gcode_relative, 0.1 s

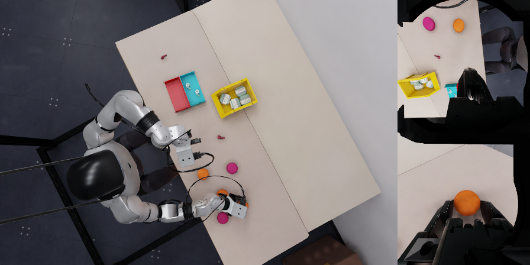R 369 -342 26, 60 -50 -63, -66 -75 -2, 49. L 256 -18 204, 0 -21 -98, -99 15 -4, 0. Camera 290 -60 1077, 3 8 -100, 92 -40 0

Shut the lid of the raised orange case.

T1 G91 G1 X0.6 Y0.2 Z-2.1 A-0.1 B0.3 C-0.5 S5.7
